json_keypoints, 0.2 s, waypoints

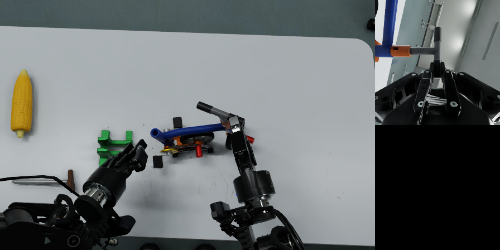R 417 -125 233, 97 24 -4, -3 28 96, 16. L 386 93 146, 75 -35 -55, -8 79 -61, 36. Camera 158 -27 1044, 30 0 -95, 1 -100 0
{"right": {"points": [300.1, -152.8, 238.0, 417.2, -129.7, 215.7, 416.2, -119.5, 250.2]}, "left": {"points": [295.0, 134.6, 212.1, 383.4, 114.5, 128.7, 387.8, 70.6, 162.5]}}

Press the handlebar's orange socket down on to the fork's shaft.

{"right": {"points": [300.8, -154.1, 238.8, 417.5, -129.7, 221.3, 417.3, -123.5, 242.8]}, "left": {"points": [295.1, 134.4, 212.3, 383.5, 114.8, 128.5, 388.0, 69.9, 163.1]}}
